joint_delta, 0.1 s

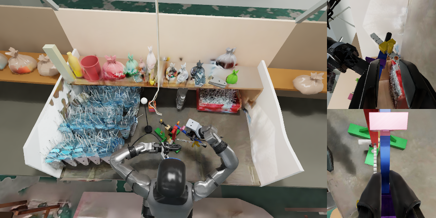R joints -120 -70 68 0 61 73 59, 299 -90 233, 25 52 -82, 91 -41 1, 10. L joints -73 72 -65 -27 12 -21 -1, 225 -37 206, 13 -99 -11, 4 11 -99, 25. Camera -134 31 1120, 56 4 -83, 7 -100 1

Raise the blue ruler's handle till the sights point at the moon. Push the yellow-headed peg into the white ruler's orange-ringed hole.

R500500500500500500500490 L500500500500500500500501
